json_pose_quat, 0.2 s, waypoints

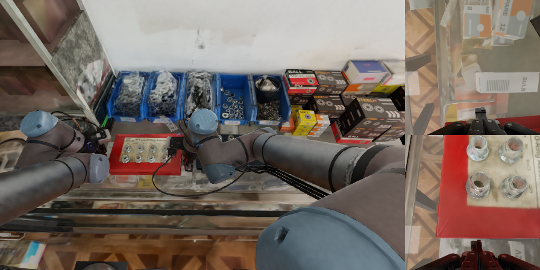R 417 61 21, 6 21 -98, 100 1 6, 0. L 417 373 23, 11 -20 -97, 99 1 11, 0. Camera 77 1 759, 54 0 -84, 1 -100 1
{"right": {"position": [0.417, 0.061, 0.021], "rotation": [0.051, -0.697, -0.709, -0.095], "gripper": 0.000}, "left": {"position": [0.417, 0.373, 0.023], "rotation": [0.112, 0.704, 0.700, -0.033], "gripper": 0.000}}

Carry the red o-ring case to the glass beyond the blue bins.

{"right": {"position": [0.425, 0.061, 0.021], "rotation": [0.058, -0.698, -0.708, -0.089]}, "left": {"position": [0.423, 0.374, 0.022], "rotation": [0.101, 0.703, 0.702, -0.044]}}
